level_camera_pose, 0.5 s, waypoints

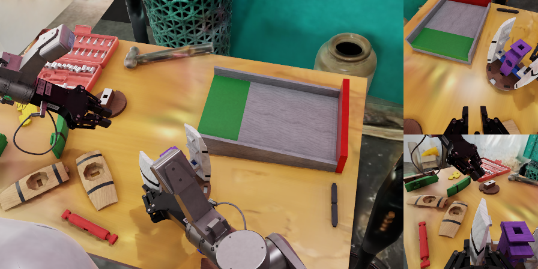R -134 620 380, -61 34 71, 76 1 65, 19. L -231 576 510, 74 67 7, 9 0 -100, 18. Camera 725, -6 78 62, 100 8 0
R466655345439534571576501565019 L442644378574567507509500400018

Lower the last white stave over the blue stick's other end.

R467657345439534571576500565000
